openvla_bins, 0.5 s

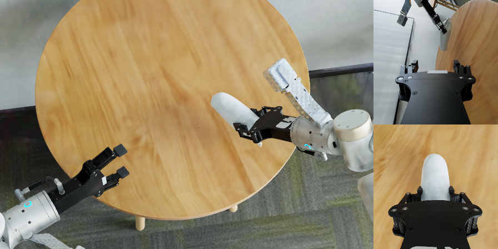R 124 -8 1062, -59 -14 79, 71 -57 42, 40. L -122 70 957, 79 -49 38, -4 57 82, 68. Camera 1056, 0 -34 -94

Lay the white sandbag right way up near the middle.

101 148 114 184 160 93 80 128 128 128 128 128 128 255
